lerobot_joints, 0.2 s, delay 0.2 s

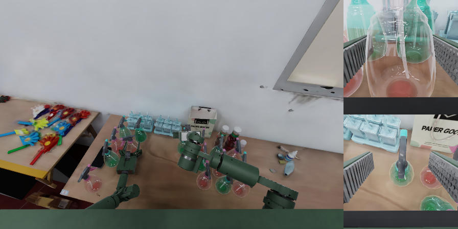R joints 133 -106 24 63 -2 -79 -114, 616 -78 227, 62 2 -79, 4 -100 0, 74. L joints -96 -114 91 -30 -12 -45 31, 650 257 78, 98 1 -19, 1 -100 0, 73. Torso joints 368. Base. Camera 111 0 926, 69 0 -73, 0 -100 0
{"right_j1.pos": 132.9, "right_j2.pos": -106.1, "right_j3.pos": 23.9, "right_j4.pos": 63.0, "right_j5.pos": -1.7, "right_j6.pos": -78.6, "right_j7.pos": -114.2, "right_grip.pos": 87, "left_j1.pos": -96.5, "left_j2.pos": -113.7, "left_j3.pos": 91.3, "left_j4.pos": -29.6, "left_j5.pos": -12.4, "left_j6.pos": -45.3, "left_j7.pos": 31.3, "left_grip.pos": 85, "t1.pos": 367.9, "forward.pos": 0.0, "left.pos": 0.0, "turn_left.pos": 0.0}

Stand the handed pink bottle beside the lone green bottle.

{"right_j1.pos": 132.2, "right_j2.pos": -106.2, "right_j3.pos": 22.3, "right_j4.pos": 56.9, "right_j5.pos": -2.1, "right_j6.pos": -72.2, "right_j7.pos": -112.4, "right_grip.pos": 89, "left_j1.pos": -88.4, "left_j2.pos": -115.7, "left_j3.pos": 90.5, "left_j4.pos": -43.3, "left_j5.pos": -7.7, "left_j6.pos": -38.8, "left_j7.pos": 31.1, "left_grip.pos": 100, "t1.pos": 367.9, "forward.pos": 0.0, "left.pos": 0.0, "turn_left.pos": 0.0}
